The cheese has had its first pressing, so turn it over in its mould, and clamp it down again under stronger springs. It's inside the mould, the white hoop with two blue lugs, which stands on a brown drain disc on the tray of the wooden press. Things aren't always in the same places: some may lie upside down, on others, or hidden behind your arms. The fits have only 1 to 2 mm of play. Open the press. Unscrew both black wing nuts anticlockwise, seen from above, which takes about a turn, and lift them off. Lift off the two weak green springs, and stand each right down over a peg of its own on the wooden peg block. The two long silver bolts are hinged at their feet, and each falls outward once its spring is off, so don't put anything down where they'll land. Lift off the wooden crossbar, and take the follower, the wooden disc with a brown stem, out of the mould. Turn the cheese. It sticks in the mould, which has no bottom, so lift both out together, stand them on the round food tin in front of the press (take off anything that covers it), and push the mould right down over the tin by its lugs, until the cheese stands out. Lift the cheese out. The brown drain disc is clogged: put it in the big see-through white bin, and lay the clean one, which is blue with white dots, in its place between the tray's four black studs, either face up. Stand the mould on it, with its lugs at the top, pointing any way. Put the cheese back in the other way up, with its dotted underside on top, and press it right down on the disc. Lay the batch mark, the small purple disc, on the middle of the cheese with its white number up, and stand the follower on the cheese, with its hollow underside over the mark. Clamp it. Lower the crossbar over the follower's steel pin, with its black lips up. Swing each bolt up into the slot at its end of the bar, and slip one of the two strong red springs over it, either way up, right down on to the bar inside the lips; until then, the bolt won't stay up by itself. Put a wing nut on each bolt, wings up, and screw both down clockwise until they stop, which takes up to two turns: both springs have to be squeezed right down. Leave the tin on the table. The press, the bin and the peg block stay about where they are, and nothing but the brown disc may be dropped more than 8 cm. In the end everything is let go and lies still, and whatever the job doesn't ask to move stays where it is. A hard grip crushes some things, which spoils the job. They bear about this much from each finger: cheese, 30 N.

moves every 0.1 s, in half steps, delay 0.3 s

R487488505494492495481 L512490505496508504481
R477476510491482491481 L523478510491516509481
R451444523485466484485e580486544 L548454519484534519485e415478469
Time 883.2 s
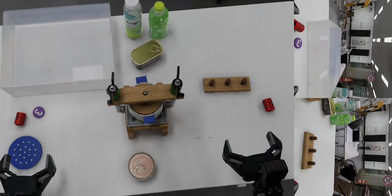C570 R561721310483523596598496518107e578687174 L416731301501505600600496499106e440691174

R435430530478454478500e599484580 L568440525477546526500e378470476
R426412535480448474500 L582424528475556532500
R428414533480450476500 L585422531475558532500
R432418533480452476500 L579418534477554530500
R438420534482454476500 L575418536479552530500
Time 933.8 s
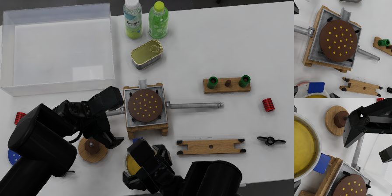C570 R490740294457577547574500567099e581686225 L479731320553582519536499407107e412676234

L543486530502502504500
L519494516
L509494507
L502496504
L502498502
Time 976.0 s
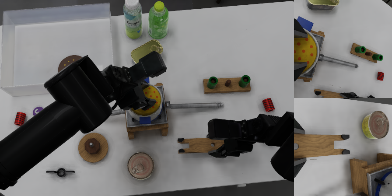C570 R542745304450587498497500600040e608664235 L497719333548586520537500407042e421655259

L503518494
L502518496
L502512496
L501512494
L499512494
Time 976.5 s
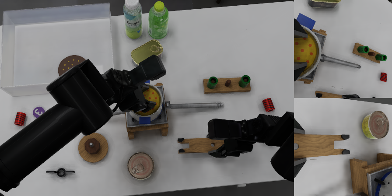C570 R542745304450587498497500600040e608664235 L497722333548585520537500407042e422657259

L499512494
L499512494
L499512494
L499512494
L499512494
L499512494
L499512494
L499512494
L499512494
L499512494
L499498494498500502511
L499484494498500502511
L500466496498502500509
L504452500
L484458502502498500500
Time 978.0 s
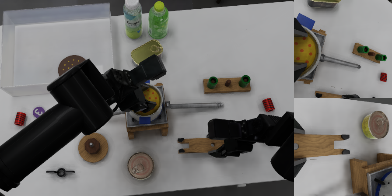C570 R542745304450587498497500600040e608664235 L497722332548586519537500407048e422656259

L468468501502496500500
L417496502500490500500
L381516500500486500500
L360534496500484500500
L364534492500484500500
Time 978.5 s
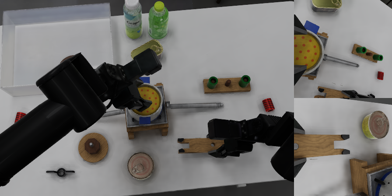C570 R542745304450587498497500600040e608664235 L492714332547586520539500408053e416653258

L364540492498484500500
L366542495498484500500
L368550493498484502500e457514447
L370554493498484502500e467516450
L374564491498484500500
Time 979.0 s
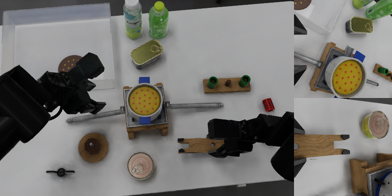C570 R542745304450587498497500600040e608664235 L459721332544586526550500414053e399653247

L370568491498484500500
L376566492498484502500
L382562492498486502500
L416544494500490500500
L442530494500492500500
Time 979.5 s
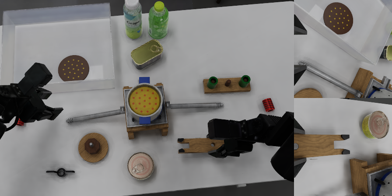C570 R542745304450587498497500600040e608664235 L424736331539586532563500422053e391656236

L478514498
L494506497
L506502501
L506502501
L504502500
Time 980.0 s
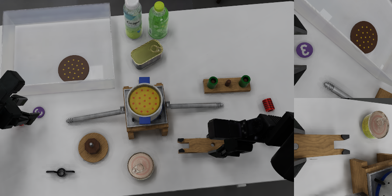C570 R542745304450587498497500600040e608664235 L411742331537586533567500426053e391657235

L504500500
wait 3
L504518504
L507532509
L513548509
L513554511
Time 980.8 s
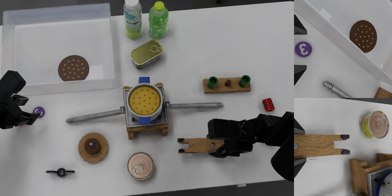C570 R542745304450587498497500600040e608664235 L411743331538586534567500425053e391657235

L511542509
L507524507
L502508504
hold
hold
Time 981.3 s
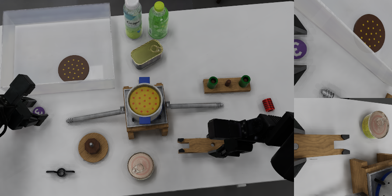C570 R542745304450587498497500600040e608664235 L414754333538586533567500425053e399662240

hold
L498500502500500502467
L498498502500500500467
L500498502500500500476
L500502498500500500487
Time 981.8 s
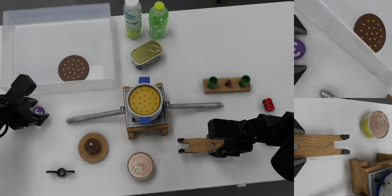C570 R542745304450587498497500600040e608664235 L414754333538586533567500425049e400662240

L500502498500500500487
L500502498498500500487
L500488498
L500474500
L510452501
L518438502
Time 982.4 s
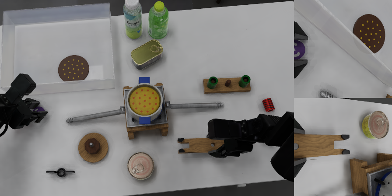C570 R542745304450587498497500600040e608664235 L414753333538586533567499425034e399662240

L559432496
L592434489
L616436483
L612438483
L612436483
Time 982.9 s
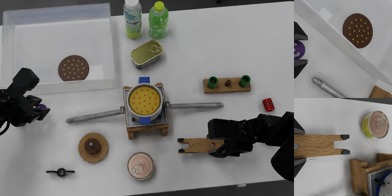C570 R542745304450587498497500600040e608664235 L425740332537587533567499426034e394658237

L614434485
L616432487e534524518
L616430489e546528525
L622438490
L623446492
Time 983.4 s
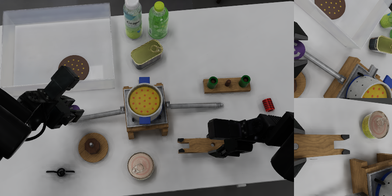C570 R542745304450587498497500600040e608664235 L451726327536587532567500426034e397660239

L623456500
L622464506
L590476505
L560482504e534496521
L524492504e507490513
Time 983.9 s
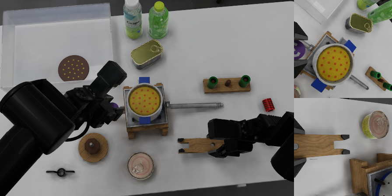C570 R542745304450587498497500600040e608664235 L480715325537587533567500426034e412666247

L507494507
L499496506
L500496504
L500496504
hold
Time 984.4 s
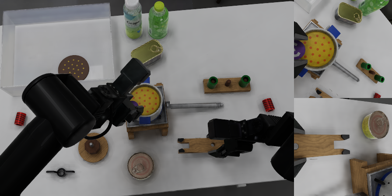C570 R542745304450587498497500600040e608664235 L488713325538587532566499425034e419666251

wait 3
L509506507
L519510514
L532518523
L541522532
L534522525e525478527
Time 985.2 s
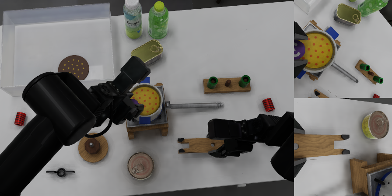C570 R542745304450587498497500600040e608664235 L488714326538586533567499426034e420665252

L524518517e514478521
L505516511
L502516502
L502516498
L502518498
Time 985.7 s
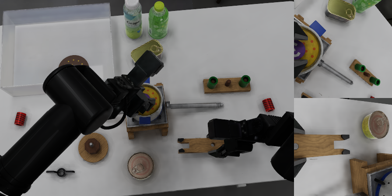C570 R542745304450587498497500600040e608664235 L495719332538586533567499425034e425662256

L502518498e499490506
L502516500e499488508
L496508504
L496504502
L498504498
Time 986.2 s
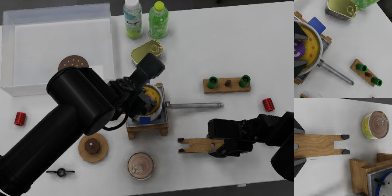C570 R542745304450587498497500600040e608664235 L496722332539586533566499425034e425662256

L498504498
L498504498
L498504498
L498504498
L498504498
L498504498
L498504498
L498504498
L498504498
hold
L498504498498500502516
L498504498498500502516
L498502500500500502513
hold
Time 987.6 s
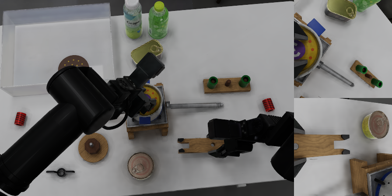C570 R542745304450587498497500600040e608664235 L496722333538586533566499425035e424661257

hold
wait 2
L500486500
L500474500
L504460504
L507452507
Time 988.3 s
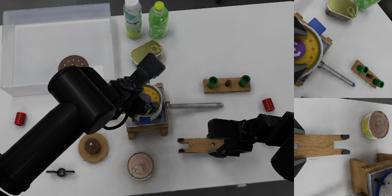C570 R542745304450587498497500600040e608664235 L496723332537587533566500425049e425661257

L485460492503502494500
L462468476505504492500e432486481
L426494456507506493500e394492453
L407510445509510493500
L404534434507510493500
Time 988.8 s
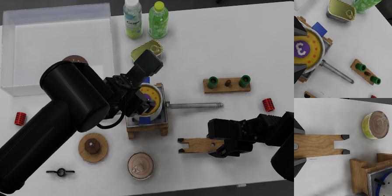C570 R542745304450587498497500600040e608664235 L493716330538587532566499425049e420659255

L408546431507510491500
L411554427505512490500
L409558427505512492500
L416554431505510492500
L424552434503508492500
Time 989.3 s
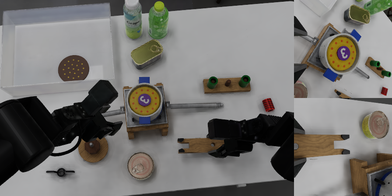C570 R542745304450587498497500600040e608664235 L471721316547581534559500419049e394657238

L446536452503506494500
L465524468
L489506489
hold
L508494503
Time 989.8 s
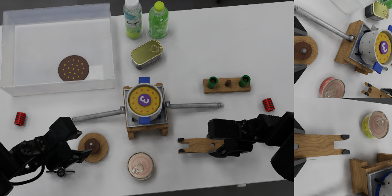C570 R542745304450587498497500600040e608664235 L453733302554577534553500415049e380652220

L508494503
L508494503
L506496503
L506496503
L504498500
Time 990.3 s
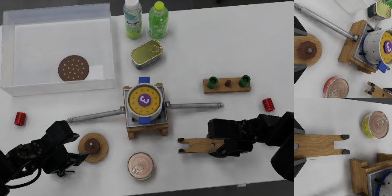C570 R542745304450587498497500600040e608664235 L451734301554577534553500415049e379651219

hold
hold
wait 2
L506512505500500500520
L509526509500500500520
L513538507500500500515
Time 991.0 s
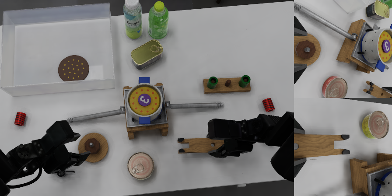C570 R542745304450587498497500600040e608664235 L452733301555577534553500415049e380652219

L516544506
L518546506
L518544506
L516542506
L514540505
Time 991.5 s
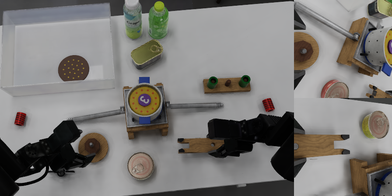C570 R542745304450587498497500600040e608664235 L455741304555576534553501415069e384657222

L510530503
L508520501
L504510500
L502506498
hold
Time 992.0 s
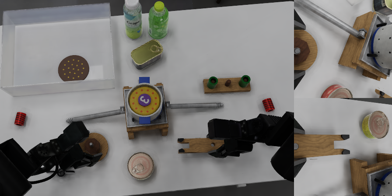C570 R542745304450587498497500600040e608664235 L458749306555576534553500415069e388662224

hold
hold
hold
hold
L500500500500500500460
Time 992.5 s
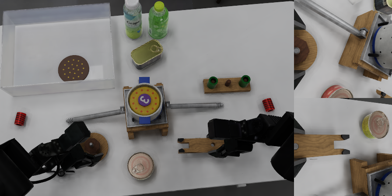C570 R542745304450587498497500600040e608664235 L458750306555577534553500415069e388662224

L500500500500500500460
L500500500500500500469
L500500500500500500484
L500500500500500500484
L500500500500500500484
L500486500
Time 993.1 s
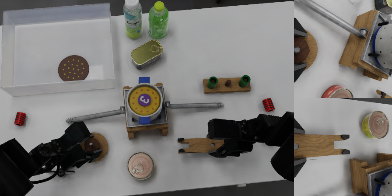C570 R542745304450587498497500600040e608664235 L458750306555577534553500415045e388662224

L500472500
L503446508
L506430517
L527406533
L542392544
L555378556
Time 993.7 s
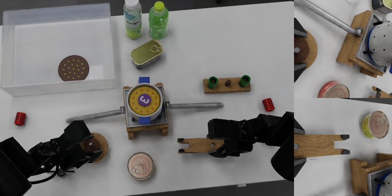C570 R542745304450587498497500600040e608664235 L460742305555577533553499415045e387659226

L557378556
L564392559
L574404562e552504565
L571432553e557510558
L564454547
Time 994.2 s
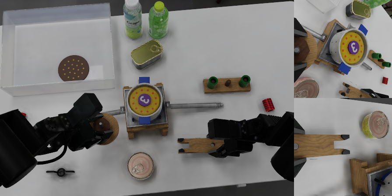C570 R542745304450587498497500600040e608664235 L471718316554577533553499415045e390656235

L534480525
L511488511
L498498504
L498498504
L498498502
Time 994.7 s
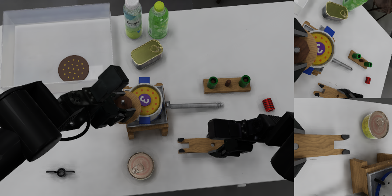C570 R542745304450587498497500600040e608664235 L483708324555576534553500415045e400657245

L498496502
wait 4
L515504510
L528508517
L548514525
L555518530
L557518530
L550518527498502500490
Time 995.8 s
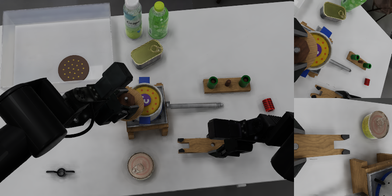C570 R542745304450587498497500600040e608664235 L487710327554577534553500415045e404657248

L529518515
L512516505
L502518500
L504520498
L504522496
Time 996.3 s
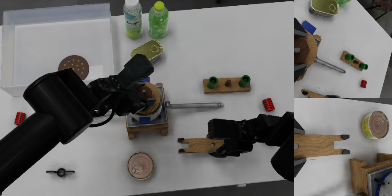C570 R542745304450587498497500600040e608664235 L496713332554577533553500415045e413659253

L504522498
L504520498
L502520500
L502512500
L500508498
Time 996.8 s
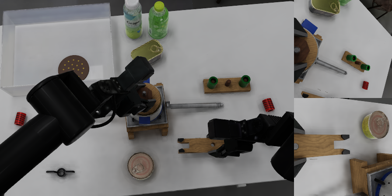C570 R542745304450587498497500600040e608664235 L496717333555577533552500415045e414660253

L500508496
L500508496
L500508496
L500508496
L500508496
L500508496
L500508496
L500508496
L500508496
L498508496
L498508496
R502482502 L498508496500500502525
R503466506 L498508496500500502525
R508424519502498500490 L497492494498500500521
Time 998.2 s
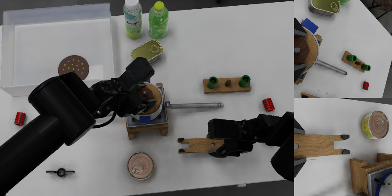C570 R542745304450587498497500600040e608663235 L497718333555577534552500415045e414660253

R512392525502496500490 L494472495498500500506
R504374539 L490452499
R498374542504496500490 L490440501
R475388550504494500490 L488442503
R458402558 L490446503
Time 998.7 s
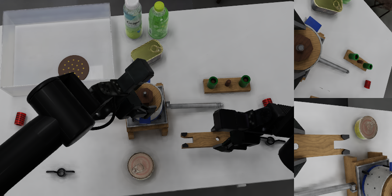C570 R543727308450587496495502600040e610658238 L496716331554578532552498415069e413659253

R427424567502496502490 L478460500506506505500
R414440572502496500490 L470470499509514509500
R406454573500496500490 L434500497516534522500
R408456573500496500490 L408522495521552532500
R434470554 L386538491522556538500
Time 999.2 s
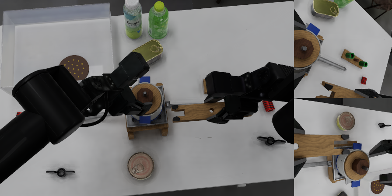C570 R530705322450587495491500600040e602653250 L491706329553579531548502412069e407654252

R458480536 L388538491522556538500
R486494517 L388538491520558538500
R495498506 L386540491520558538500
L384538492522556538500e467484473
L384540490522556538500e473490473
